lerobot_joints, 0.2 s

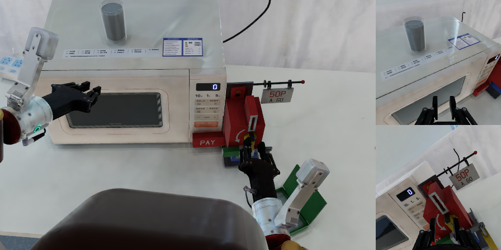R joints 0 23 -31 -106 47 -13 -23, 532 -123 170, 99 15 1, 13 -84 -52, 31. L joints -63 75 61 -115 -89 27 15, 560 225 290, 82 -38 -42, -42 -91 0, 21. Camera -46 -22 939, 63 5 -78, 8 -100 0
{"right_j1.pos": -0.2, "right_j2.pos": 23.2, "right_j3.pos": -31.5, "right_j4.pos": -106.3, "right_j5.pos": 46.6, "right_j6.pos": -12.9, "right_j7.pos": -23.0, "right_grip.pos": 43, "left_j1.pos": -62.5, "left_j2.pos": 75.3, "left_j3.pos": 61.3, "left_j4.pos": -115.2, "left_j5.pos": -88.8, "left_j6.pos": 26.7, "left_j7.pos": 14.5, "left_grip.pos": 30}

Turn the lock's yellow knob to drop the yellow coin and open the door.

{"right_j1.pos": -1.9, "right_j2.pos": 21.8, "right_j3.pos": -30.1, "right_j4.pos": -106.3, "right_j5.pos": 52.7, "right_j6.pos": -14.9, "right_j7.pos": -20.2, "right_grip.pos": 50, "left_j1.pos": -63.5, "left_j2.pos": 74.0, "left_j3.pos": 60.4, "left_j4.pos": -115.3, "left_j5.pos": -91.9, "left_j6.pos": 28.0, "left_j7.pos": 21.0, "left_grip.pos": 28}
